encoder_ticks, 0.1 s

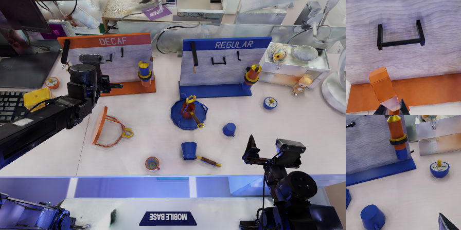R joints -1 2 1 -8 0 11, 240 -305 125, 98 -1 -20, -5 -98 -20, 87. L joints -14 90 55 6 -16 -4, 454 235 150, 85 6 -52, 4 -100 -6, 11. Camera 0 -5 716, 48 -2 -88, 1 -100 2
2042,2074,2056,1957,2042,2177,87,1888,3074,2669,2116,1861,2004,11

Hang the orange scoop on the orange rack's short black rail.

2042,2074,2056,1957,2042,2177,87,1920,3126,2703,2169,1990,2080,0
